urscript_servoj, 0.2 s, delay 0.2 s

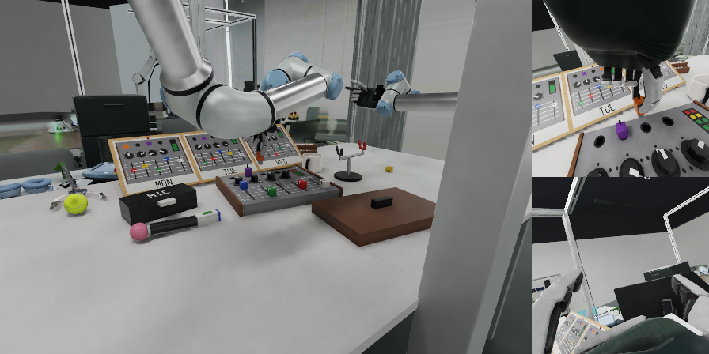R joints 85 -81 83 -190 -81 5, 771 -800 395, 59 71 37, 80 -53 -27, 94, tips 37 78 213, 34 190 206, 11 102 144, -14 105 142, -31 108 141. L joints -25 -168 -67 65 60 100, 599 -75 126, 0 0 -100, 98 -20 0, 25, tips -29 99 211, -31 138 211, -14 98 148, 10 103 143, 26 109 141. Camera -361 557 398, 78 -54 -31, -57 -82 0
servoj([1.4904, -1.4213, 1.4569, -3.3219, -1.4178, 0.0788]) # right
rq_move(0) # right
set_thumb([0.037, 0.078, 0.213]) # right
set_index([0.034, 0.190, 0.206]) # right
set_middle([0.011, 0.102, 0.144]) # right
set_ring([-0.014, 0.105, 0.142]) # right
set_little([-0.031, 0.108, 0.141]) # right
servoj([-0.4405, -2.9408, -1.1636, 1.1270, 1.0434, 1.7378]) # left
rq_move(188) # left
set_thumb([-0.029, 0.099, 0.211]) # left
set_index([-0.031, 0.138, 0.211]) # left
set_middle([-0.014, 0.098, 0.148]) # left
set_ring([0.010, 0.103, 0.143]) # left
set_little([0.026, 0.109, 0.141]) # left

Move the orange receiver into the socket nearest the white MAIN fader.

servoj([-0.3549, -3.0731, -0.9049, 1.0065, 0.9592, 1.7208]) # left
rq_move(255) # left
set_thumb([-0.029, 0.098, 0.211]) # left
